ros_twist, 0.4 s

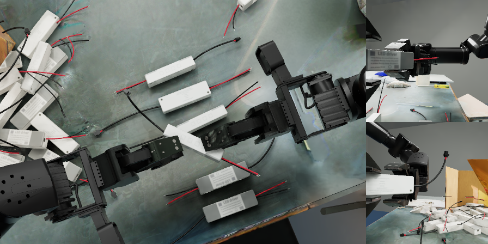R 326 -51 164, 1 100 0, 2 0 -100, 31. L 339 4 164, 0 -100 -1, 0 1 -100, 53. Camera 221 35 975, 19 -7 -98, -35 -94 0

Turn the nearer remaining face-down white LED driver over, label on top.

right_twist: {linear: {x: 0.000, y: 0.000, z: 0.002}, angular: {x: 0.00, y: 0.02, z: -0.01}}
right_gripper: {position: 0.000}
left_twist: {linear: {x: 0.000, y: -0.005, z: -0.001}, angular: {x: 0.00, y: 0.00, z: -0.01}}
left_gripper: {position: 0.000}
